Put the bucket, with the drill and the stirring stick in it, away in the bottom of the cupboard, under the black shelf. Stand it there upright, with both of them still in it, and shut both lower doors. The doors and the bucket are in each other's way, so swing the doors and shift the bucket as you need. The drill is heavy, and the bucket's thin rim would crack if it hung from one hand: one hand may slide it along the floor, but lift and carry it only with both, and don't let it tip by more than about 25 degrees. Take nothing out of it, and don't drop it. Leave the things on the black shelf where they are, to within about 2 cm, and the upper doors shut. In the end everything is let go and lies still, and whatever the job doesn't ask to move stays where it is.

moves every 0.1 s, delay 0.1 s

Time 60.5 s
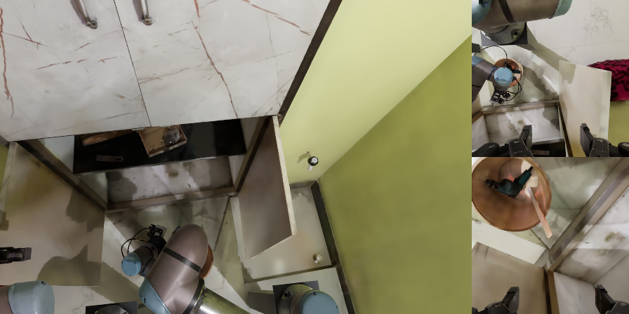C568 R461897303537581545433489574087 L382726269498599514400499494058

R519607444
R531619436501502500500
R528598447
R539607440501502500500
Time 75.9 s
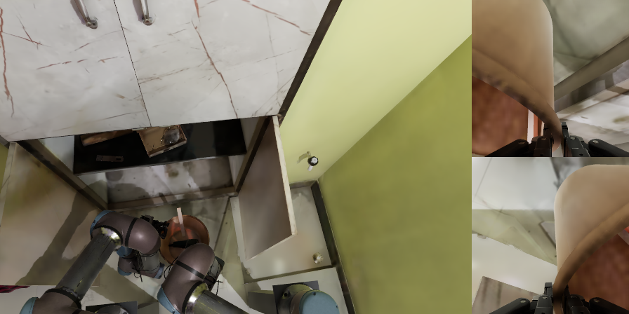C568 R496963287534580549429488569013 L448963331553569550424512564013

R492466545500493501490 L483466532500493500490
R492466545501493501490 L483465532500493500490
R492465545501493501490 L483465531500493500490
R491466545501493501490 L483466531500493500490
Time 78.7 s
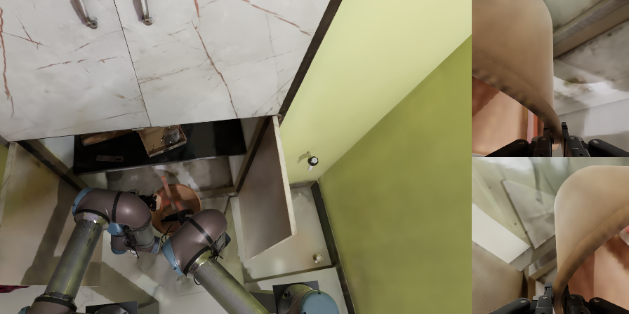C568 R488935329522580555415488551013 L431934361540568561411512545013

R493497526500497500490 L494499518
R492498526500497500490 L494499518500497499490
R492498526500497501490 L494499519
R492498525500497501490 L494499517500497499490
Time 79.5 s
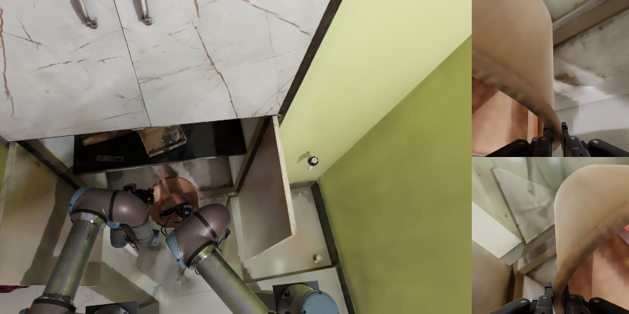C568 R486934340519581556412489547012 L427934369537568563409512540013

R493501525501497501490 L495501518
R492501525501497501490 L495501518
R492501525500497501490 L495501518500498499490
R492501525500497500490 L495501518500498499490
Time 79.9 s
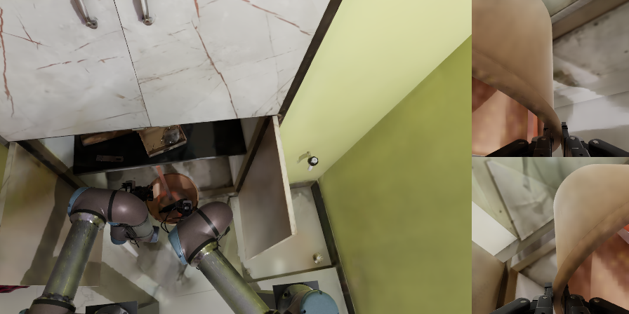C568 R485934346518580557411488545012 L425934373535568564408512538013

R492501525500497500490 L495501518500497499490
R492501525500496500490 L495501518
R492502524500496501490 L495502518500497499490
R492502524500496501490 L495502517
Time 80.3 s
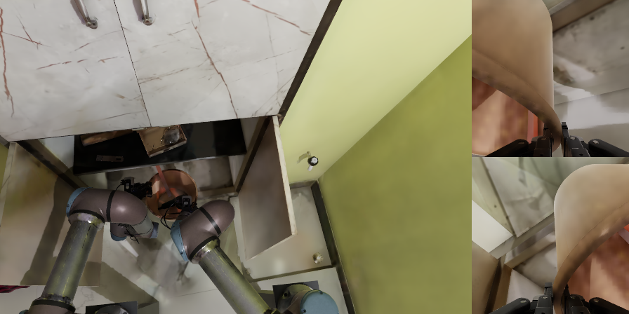C568 R484934352517580557410489543012 L423934378534568565407512536013

R492502524500496501490 L495503517499497500490
R492502524500497501490 L495503517
R492502524500497501490 L495503517499498500490
R492502524500497501490 L495502517500498500490
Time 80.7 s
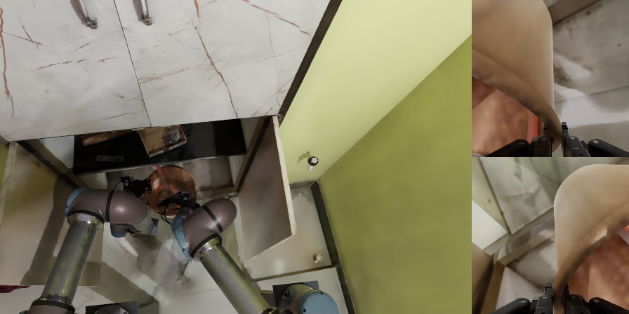C568 R483934358515580558409488540012 L421934383532568566406512533013

R492501524500497500490 L495502517500498499490
R492502524500497500490 L495502517500497499490
R492502524500497500490 L495503517
R492502524500497501490 L495503517500497500490
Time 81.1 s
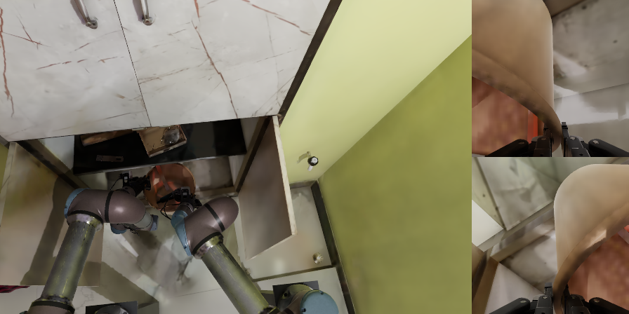C568 R481935364514580558408488538012 L420935387531568566406512531013

R492502524500496501490 L495502517
R492502524500496501490 L495502517500498500490
R492502524500496501490 L495502517500498500490
R492502524500497501490 L495503517500498499490
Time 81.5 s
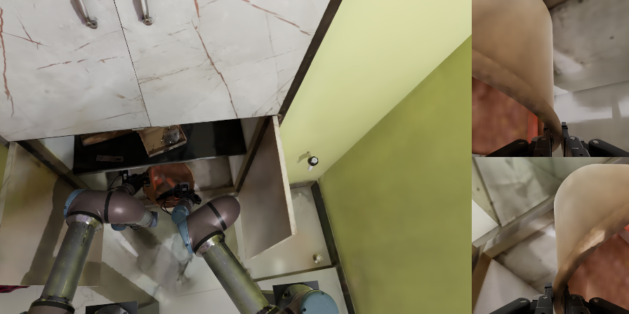C568 R480935370512580558407488536012 L418935391529568567405512529013

R492502524500497500490 L496503517499497499490
R492502524500497500490 L496503517
R492502524500497500490 L496503517499497499490
R492502523499497501490 L496502517
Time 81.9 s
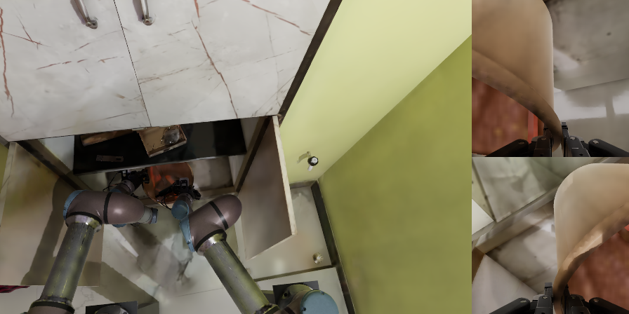C568 R479935376511580559407488534012 L416935396527568568404512527013

R492502523499497501490 L496502518500498500490
R491502523499497501490 L496502518
R491502523500497501490 L496503518500498500490
R491502523500497501490 L496503518
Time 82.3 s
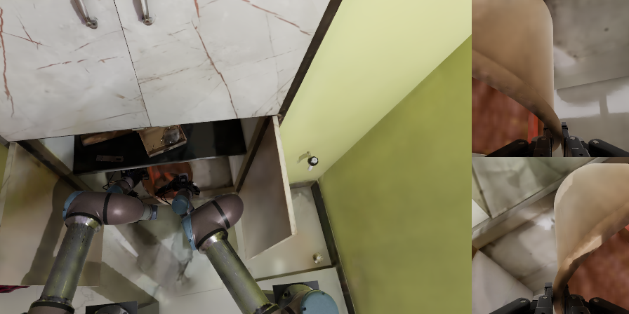C568 R478936382510580559406488532012 L414935400526568568404512525013

R491502523500497501490 L496503518500498500490
R491502524500497501490 L496503518
R492502522500497500490 L496503517500498500490
R492502522 L497503518
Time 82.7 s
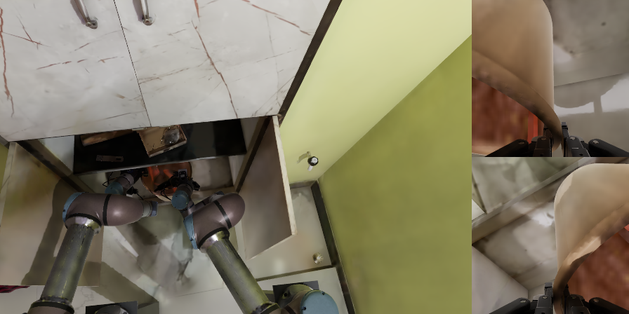C568 R476936387509580559405488530012 L413936405525568569403512523013

R492502522 L497503518
R492503523500497501490 L497504519500498499490
R492503523 L497504519
R492503523 L497504520
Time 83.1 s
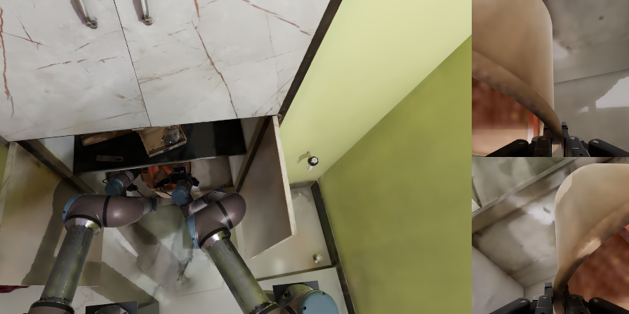C568 R475936393508580559405489528012 L411936409523568569403512521013

R492503523 L497503520
R492503521500498501490 L498503518
R492503520 L498503518500499500490
R493503518 L499503517
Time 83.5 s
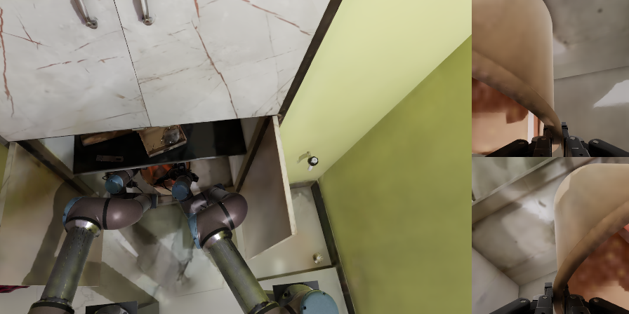C568 R474937399507580559405488527012 L410937414523568570403512520013

R493503517 L500503516
R493503516 L500503515
R494503514 L500503514
R494503513 L500503513
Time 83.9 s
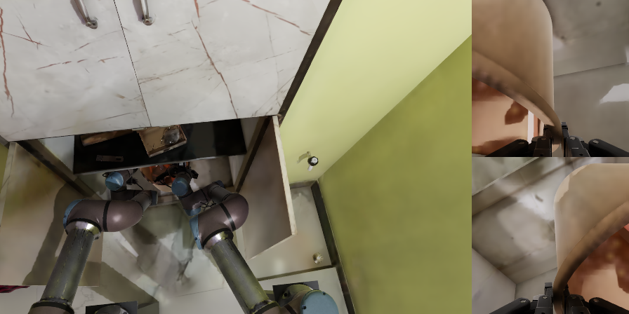C568 R473937403507580559404488527012 L409937418522568570403512519013

R494502511 L501503512
R494502510 L501503510
R494502509 L501503509
R495502508 L501502508
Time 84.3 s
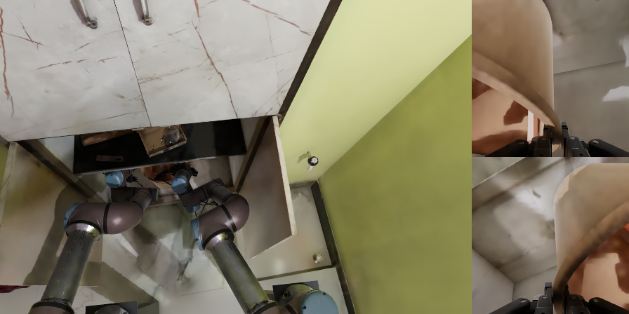C568 R473938407506580559404488527012 L408938421522568570402512519013

R495502507 L502502507
R495502506 L502502506
R496502506 L502502506
R496502505 L503502505
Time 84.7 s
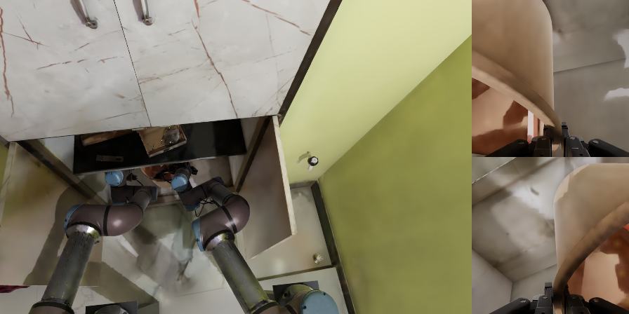C568 R472938409506580559404488527012 L408938423522568570402511519013

R496501504 L503502505
R496502503 L503502503
R496503501 L503503502
R496504500 L503504500
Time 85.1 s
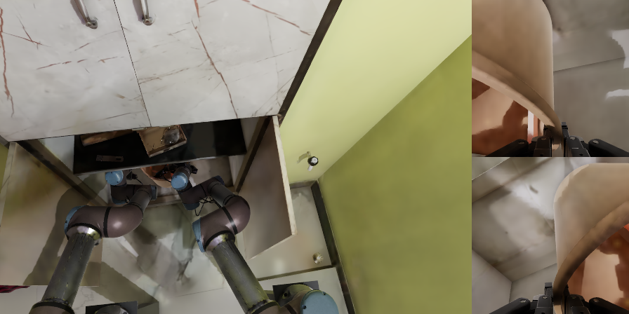C568 R472938410506580559404488527012 L407938425522568570402512519013

R497505499 L503505500
R497505499 L504505499
R497505499 L504505499
R497505499 L504505499
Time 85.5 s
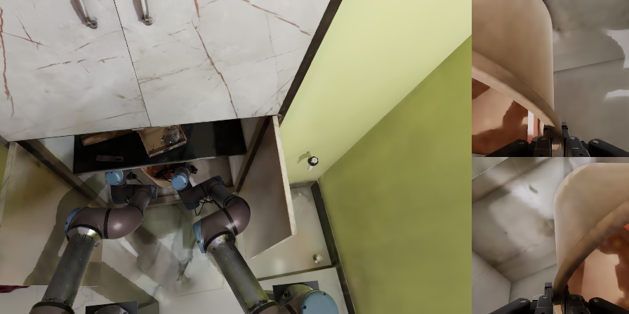C568 R472939410506580559404488527012 L407939425522568570402512519013

R497505499 L504505499
R497504499 L504504499
R497504498 L504504499
R497504498 L504504499
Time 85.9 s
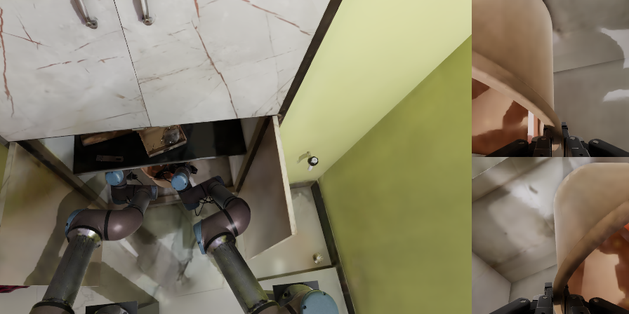C568 R472940410506580559404488527012 L407940425522568570402512519013

R497503498 L504504499
R497502499 L504503499
R497502499 L504502500
R497501499 L503501500
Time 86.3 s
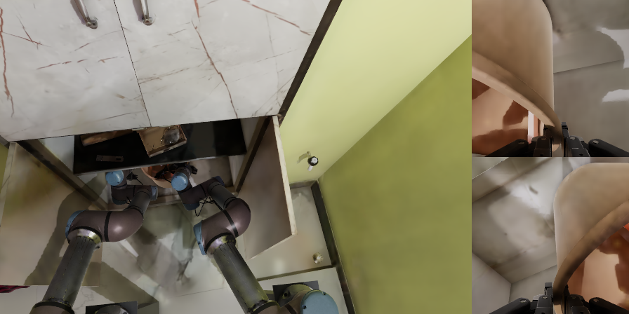C568 R472941410506580559404488527012 L407941425522568570402512519013

R497501499 L503501499
R497501498 L503501499
R497501498 L503501499
R497501498 L503501499
R497501498 L503501499
R496501498500499500530 L503501499499500499529
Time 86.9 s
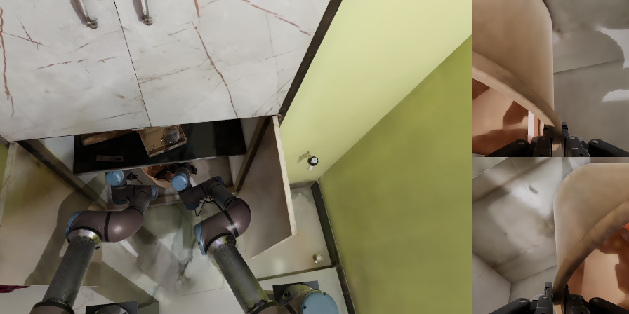C568 R472941410506580559404488527012 L407941425522568570402512519013

R496501498500499500530 L503501499499500499529
R497501498500499500530 L503501498499500499529
R497501497500499500530 L503501499500500499529
R499502496499499500521 L501499499500500500518
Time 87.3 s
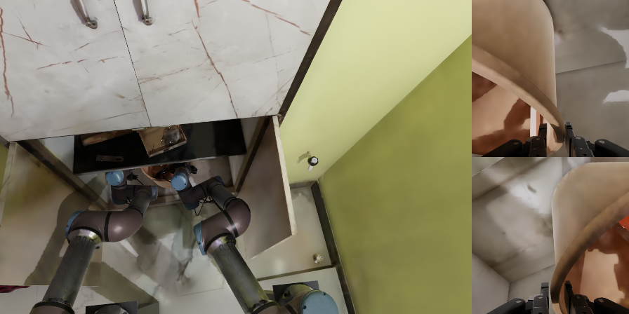C568 R471940411506580560404487526028 L408941424522568570403512519030

R499502495499499500505
R499489492 L499487493
R498474490 L497474489
R503456479500499496500 L497457474505500500500
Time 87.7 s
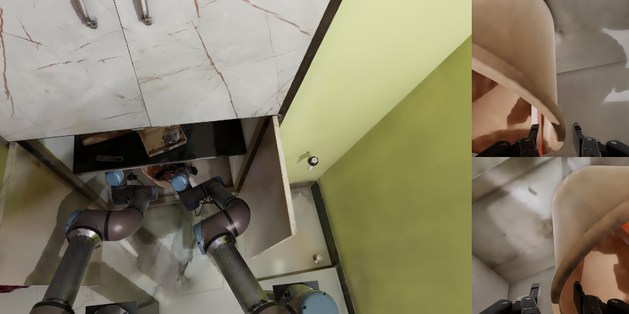C568 R471940409505580559404488525042 L408940424522568570403513519041

R508441468501497491500 L497443461510499499500
R518437456501495484500 L500439446517498498495
R525437447502493477500 L503438435524497497495
R522453457501494481493 L504453446520497497492
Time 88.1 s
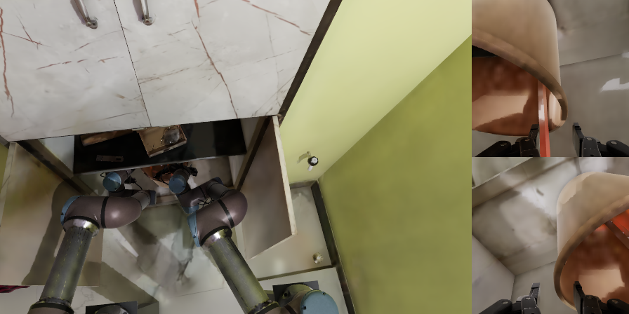C568 R472928403509580560403494523042 L408929416522563574403512519041

R525456454502493478493 L506455442523497497492
R527457452502492476493 L508455439525497497500
R531452447502491473490 L507449434526497497495
R534446442502490471500 L507443427526497497500
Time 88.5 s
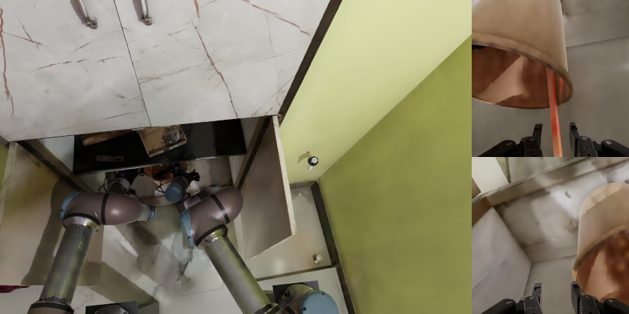C568 R478917391520576562402512517035 L409917403522547586402510519033

R527457455501493477495 L505456442519498498495
R528451455500493478495 L502450443515498499495
R528446455499493479500 L499446444511499501500
R530435454497492480500 L496435443507500502500
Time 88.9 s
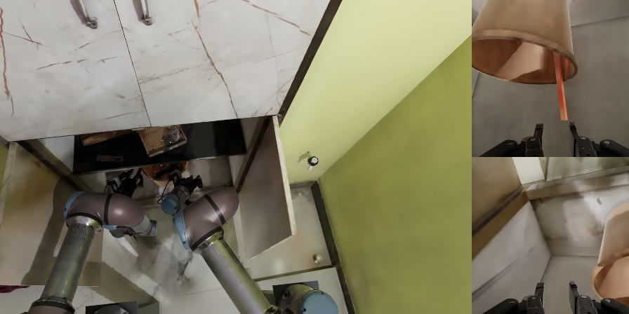C568 R486906379531570564406532510031 L411905387521530593402509519030

R531427453496492482500 L493427442503500503500
R524441464496494487500 L494442455501500503500
R524437466495495489500 L490438457497501504500
R524433468493495491500 L488434458493501505500
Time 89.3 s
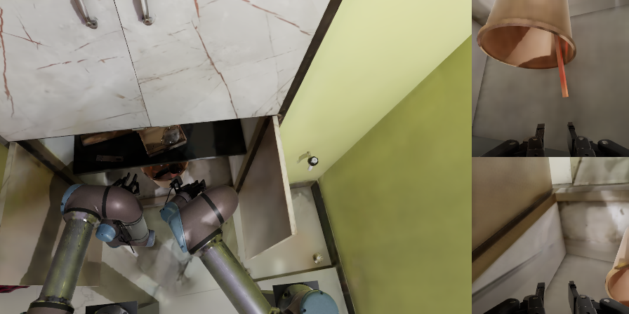C568 R492891369537567565411546504030 L410890375520527594402506519028

R524424469491495493495 L485427457489502507500
R519439476493497495495 L487441466490502506500
R520435477491497497495 L486437465487502507500
R521431479490498499490 L484433465485503508495
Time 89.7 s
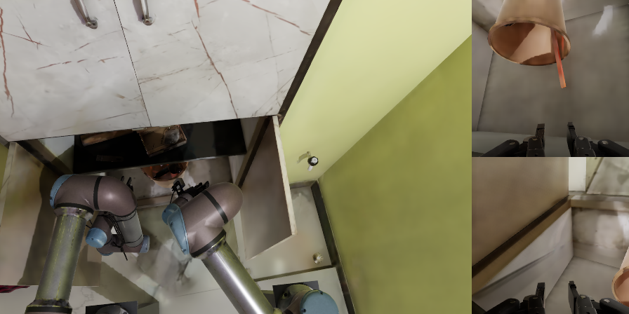C568 R497874362539568562414551497028 L407874365520534592402503520028

R522422478488498500500 L482426462481503509495
R523414478487498501500 L480419459479503510494
R518432483490498501500 L484437467483503507490
R518430482489499502500 L483435465482503508500
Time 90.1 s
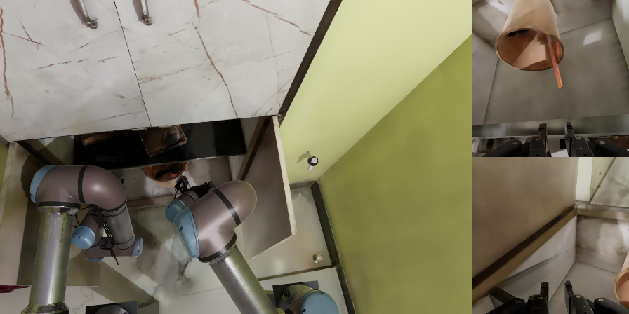C568 R502857357538573556415551491020 L403857357519548585403499523023

R519428482488499502500 L483433464481503508500
R521421481487499503500 L481426461479503509500
R522414479486499503500 L479420458478503510500
R518432483489499502500 L483437465482502508500
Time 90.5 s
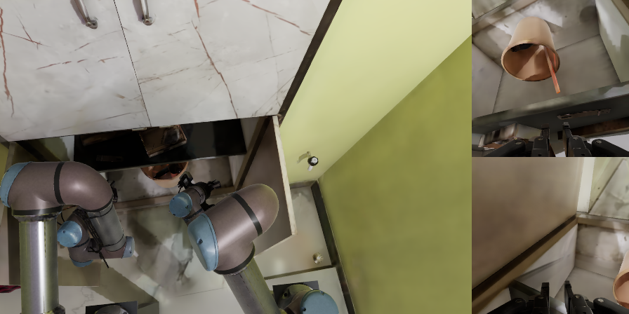C568 R506839353536579550414549485020 L400840350518562576403497525018

R518430482489499502500 L483436463482503508500
R519428482488499502500 L482434462481503508500
R521420481487498502500 L481427460479503509500
R522413479486498503500 L479420457477503510500
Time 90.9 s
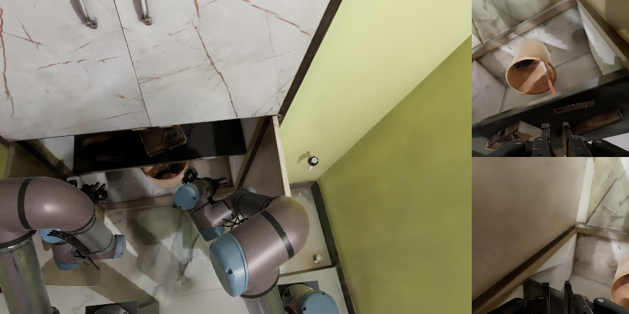C568 R510821349534584542413545479020 L395824342515574565404494528018

R518432483489499502500 L484437465482503508500
R518430482489499502500 L483435463482503508500
R519428482488499502500 L482432462481503509500
R520420481487499503500 L480425459480503510500
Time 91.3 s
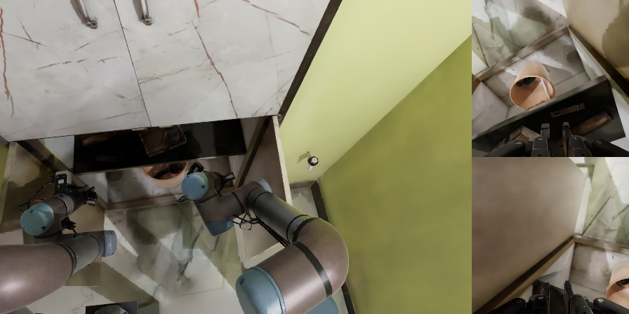C568 R515803344532589534413541473020 L391807333511585551406493532018

R516435485490499502500 L484439468484503508500
R517431484489499502500 L483434466483503508500
R518427483488499502500 L483431464482503508500
R522420481487498503495 L480423461480503509500
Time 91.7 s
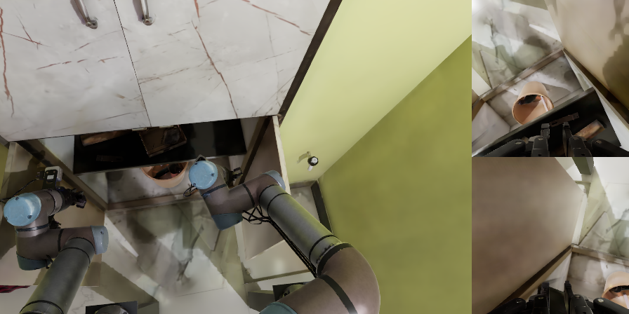C568 R519786340530592525413537469020 L387791325506592538407491535018

R518435484490498503495 L484438469484502507500
R521432482489498503495 L482434466483502507500
R526430480488496504490 L479431463483502507500
R533424477487495506500 L476425459482503507500
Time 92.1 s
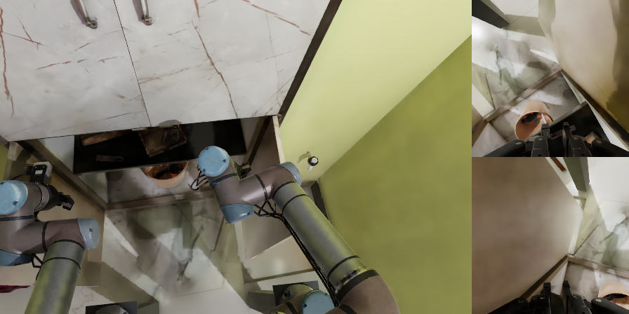C568 R523769336527595517412532464015 L383775317500597524408491539018

R528439482490495505495 L480440467486502505493
R536441479489493507495 L475439463486502504493
R543443476489490509500 L471438459486502503493
R542455478490490509500 L472448463489501502490
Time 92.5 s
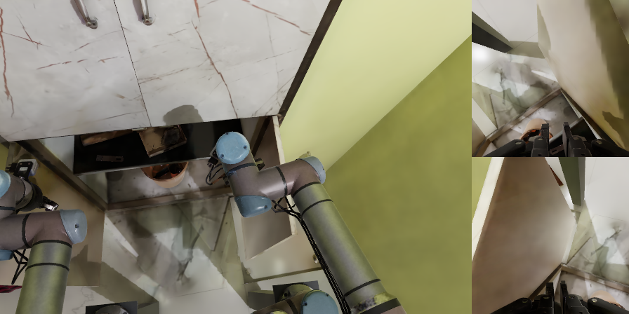C568 R531754331522597508413524457010 L378759308496599511409492542015

R538466481492491508500 L474458468491501500500
R531478485494493507500 L478470474494500499500
R527486488496494506500 L481478479496500499500
R524490490496494505500 L483482482497500499500
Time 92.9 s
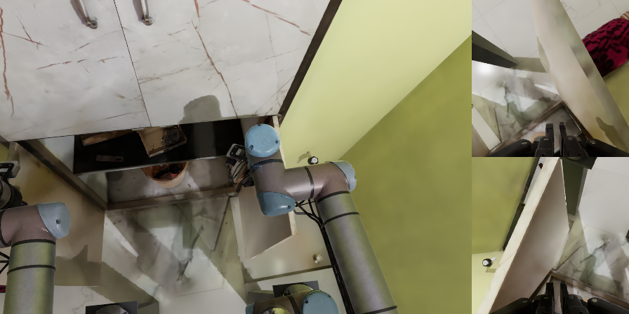C568 R540745327515599503415515449010 L372749300496600503410495543008

R523492491497494505500 L484484484497500499500
R522494491497494505500 L484485485497500498500
R522494491497494505500 L484486485497499498500
R517496493497496504500 L488489489
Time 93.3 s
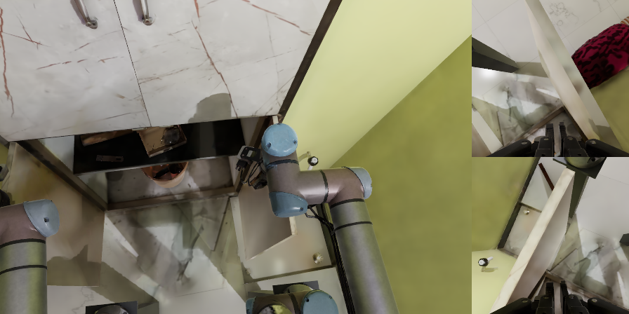C568 R545742324511599501418510444010 L368745296497600500410497543008

R517497493497496504492 L487492488499499498495
R518498493497496504492 L486494488499499497495
R519499493498495505492 L484495487500499497495
R521499492498495505490 L482496486500499496492
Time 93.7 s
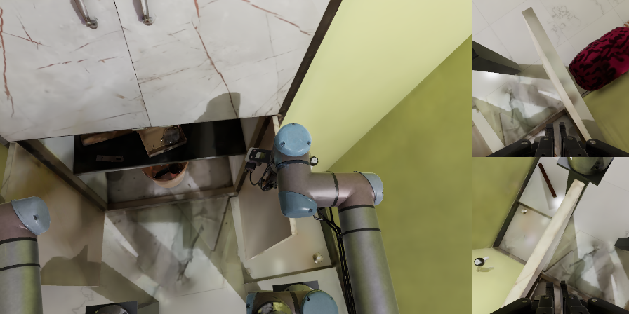C568 R549741323507600499420505441007 L365743293499600499409499542006

R522499492498495505500 L481496485500499496500
R522499492497495505500 L480496485500499496500
R522499492497494505500 L480496485500499496500
R522499492497494505500 L481496485500499496500
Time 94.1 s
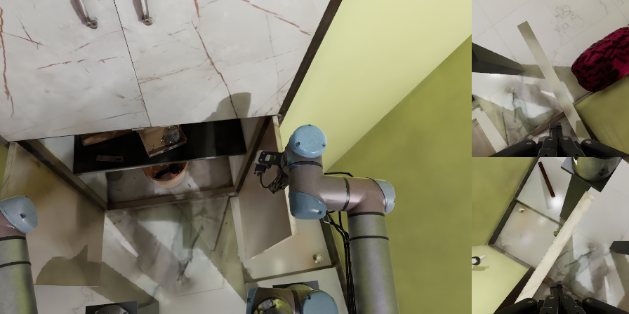C568 R554741321503600498422501437000 L361742289502600499409502541000

R518500493498495505500 L484497488500499496500
R517501494498496504500 L485499489500499497500
R516503496499497503500 L486500491
R516504497499498503500 L486502492500499498500
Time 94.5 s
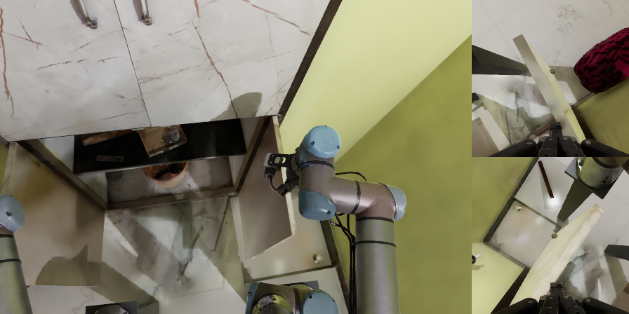C568 R559741319500600496425497433000 L357741286505600499409505540000

R515504497499498502500 L486502493
R514504497499498502500 L486503493
R513504497 L487502494500499498500
R512504498499499502500 L488502495
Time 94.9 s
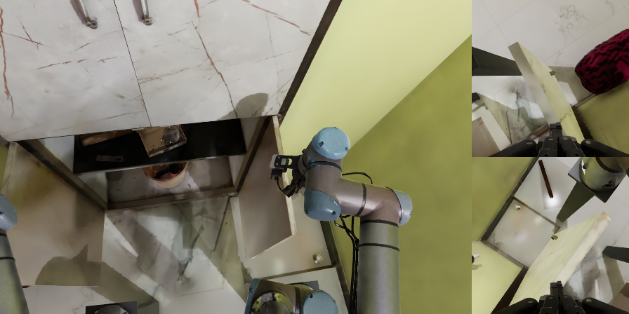C568 R562742319498600495427495432000 L354742284506600499408506540000

R511504498 L489502495
R510503498499499502500 L490502496
R509503498 L491502496
R508503498 L492501497
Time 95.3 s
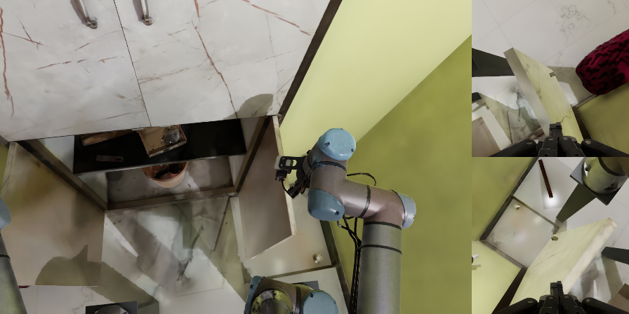C568 R565743318496600495428494431000 L352743283507600499408507539000

R508502499499499501500 L492501497500500499500
R507502499 L493501498
R506502499 L494501498
R506502499 L494501498
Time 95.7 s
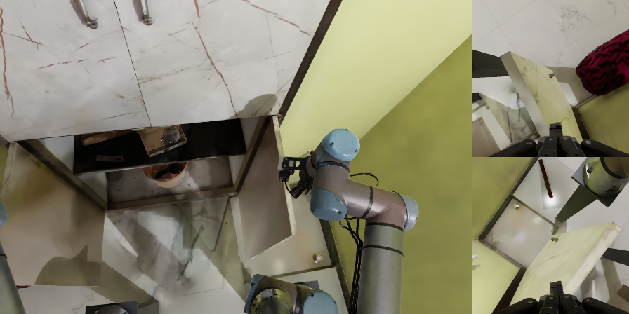C568 R567743318496600494428493430000 L350743282508600499408508539000

R505502499499499501500 L495501498
R505502499 L495500498
R505502499 L495500499
R505502499 L495500499
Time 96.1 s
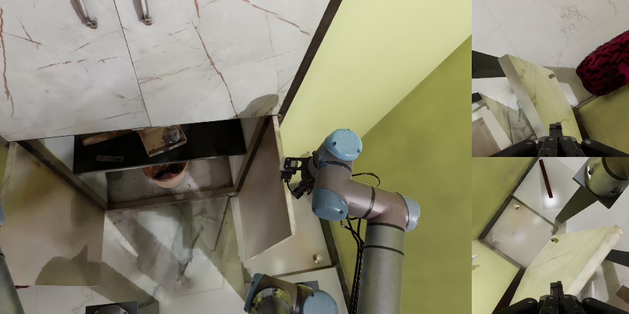C568 R568743318495600494429492430000 L349743281508600499408508539000

R505502499 L495500499500500499500
R504502499 L495501499
R504501499 L495501499
R504501499499500501500 L495501498
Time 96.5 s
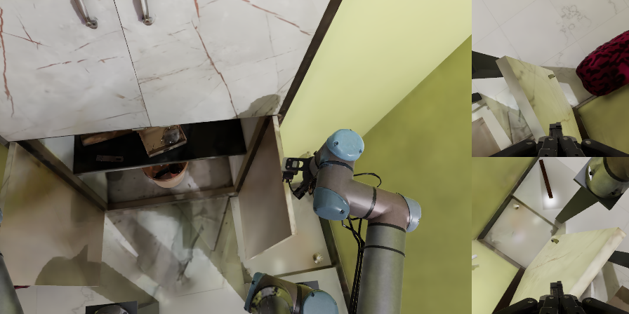C568 R569744318495600494429492430000 L348744281509600499408509539000

R504501499 L495501498
R504501499 L496500498
R503501499 L497500499
R503501499 L498500500
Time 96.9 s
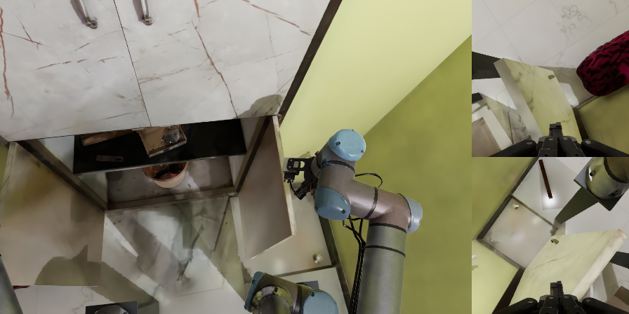C568 R570744318494600493430491429000 L347744281509600499408509539000

R502501499 L498500500
hold
hold
hold
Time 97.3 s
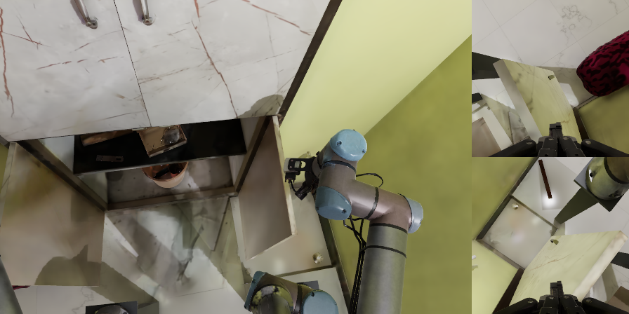C568 R570744318494600493430491430000 L347744280509600499408509539000

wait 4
R499506501 L500505500
R499512500 L500511500
R499517501 L500517500
R499521500 L501522500
R499523500 L501524500
